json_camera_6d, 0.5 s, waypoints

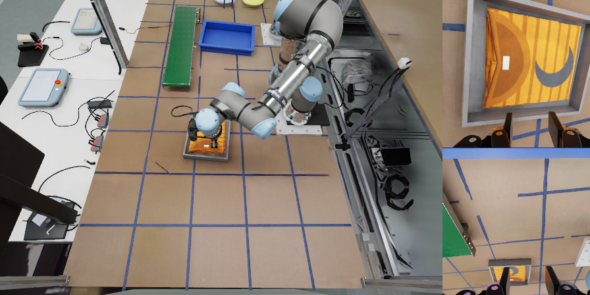R 39 -778 1242, -3 92 38, 100 4 -3, 40. L -31 -57 1027, 3 9 100, -5 -99 9, 40. Camera 1027, 4 -49 -87
{"right": {"position": [0.039, -0.778, 1.242], "rotation": [0.045, -0.378, 0.925, 0.999, 0.045, -0.030], "gripper": 0.040}, "left": {"position": [-0.031, -0.057, 1.027], "rotation": [-0.998, 0.051, 0.021, -0.049, -0.994, 0.093], "gripper": 0.040}}

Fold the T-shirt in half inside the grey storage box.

{"right": {"position": [0.038, -0.778, 1.242], "rotation": [0.045, -0.378, 0.925, 0.999, 0.045, -0.030], "gripper": 0.039}, "left": {"position": [-0.034, -0.122, 0.991], "rotation": [-0.995, -0.097, 0.007, 0.088, -0.867, 0.491], "gripper": 0.040}}
